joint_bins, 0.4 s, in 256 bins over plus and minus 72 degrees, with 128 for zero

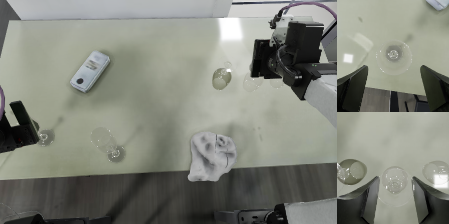R joints 0 94 65 -14 0 0, 435 -309 121, 73 0 -69, 0 -100 0, 53. L joints 10 51 43 -35 0 0, 253 352 154, 72 12 -68, 17 -99 0, 86. Camera 58 -5 718, 37 -3 -93, -4 -100 2

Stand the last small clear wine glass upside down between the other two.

128 129 126 131 128 128 34 128 134 117 144 129 129 254
